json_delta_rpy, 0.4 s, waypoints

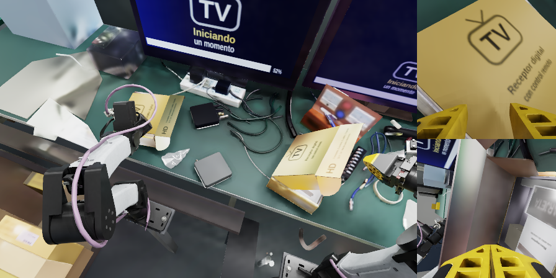R 293 -302 218, 47 80 -38, 11 -48 -87, 0. L 255 413 92, 63 38 -67, 74 -55 38, 35. Camera -123 -3 750, 52 20 -83, 35 -94 0

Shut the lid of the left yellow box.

{"right": {"position": {"x": 0.0, "y": 0.0, "z": 0.1}}, "left": {"position": {"x": -1.6, "y": -0.3, "z": -7.1}, "rotation": {"roll": -0.5, "pitch": 0.8, "yaw": 0.4}, "grip": 0.38}}
